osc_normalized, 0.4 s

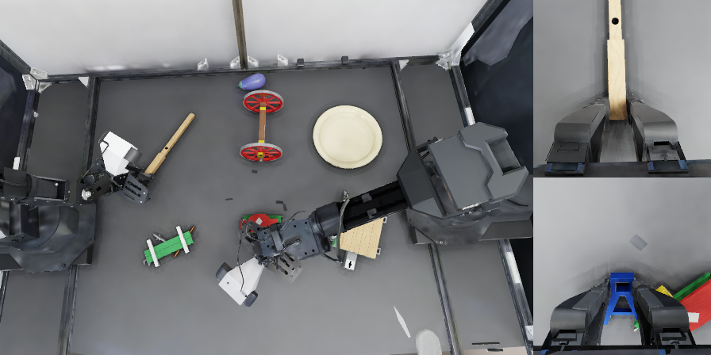R -91 -41 13, 0 0 -100, 70 71 0, 21. L 122 259 14, 47 -33 -82, -57 -82 0, 16. Camera -162 -30 810, 31 -1 -95, -6 -100 -1

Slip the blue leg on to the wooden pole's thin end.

[-0.045, 0.065, 0.024, 0.006, 0.000, 0.001, 1.00, 0.017, -0.030, 0.167, -0.042, -0.003, -0.026, 1.00]
